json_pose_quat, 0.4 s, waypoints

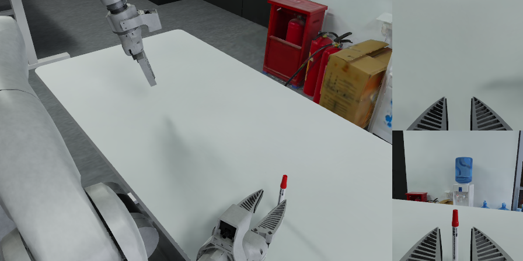R 420 -370 110, 93 34 -11, 35 -94 0, 43. L 484 225 114, 28 -13 -95, -42 -91 0, 34. Camera -31 -735 707, 47 65 -59, 81 -58 0
{"right": {"position": [0.420, -0.370, 0.110], "rotation": [0.116, -0.733, -0.132, -0.657], "gripper": 0.043}, "left": {"position": [0.484, 0.225, 0.114], "rotation": [0.034, 0.965, -0.213, 0.152], "gripper": 0.034}}

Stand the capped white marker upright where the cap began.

{"done": true}
